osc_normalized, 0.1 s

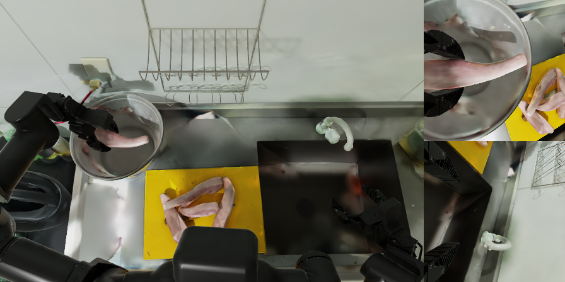R 277 -433 171, 77 32 -55, 39 -92 1, 105. L 455 338 186, -9 -33 -94, -95 32 -2, 55. Camera 70 20 1239, 34 -2 -94, -1 -100 2

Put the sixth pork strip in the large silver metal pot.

[0.000, 0.000, 0.000, 0.000, 0.000, 0.000, -1.00, 0.005, -0.005, -0.111, -0.007, -0.001, 0.001, 0.73]
